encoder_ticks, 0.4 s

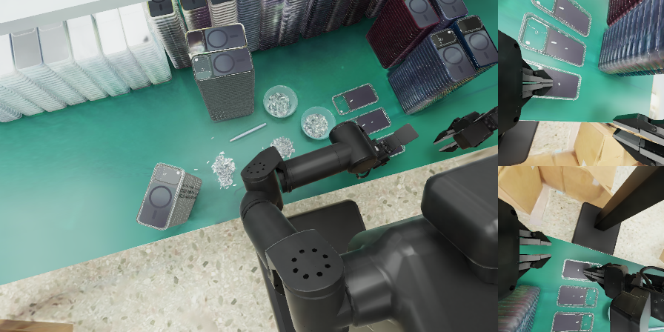R joints -40 -102 77 -134 -4 9 49, 208 -339 117, -7 25 -97, 96 27 0, 19. L joints -44 11 -86 -100 58 55 23, 253 -193 22, 16 -56 -81, -96 -28 0, 2. Camera 127 293 968, 20 -6 -98, -27 -96 0
1590,883,2922,529,1999,2153,2601,19,1547,2169,1067,912,2713,2670,2307,2

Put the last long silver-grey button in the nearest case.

1590,883,2922,529,1999,2153,2601,20,1546,2170,1068,912,2712,2669,2306,0
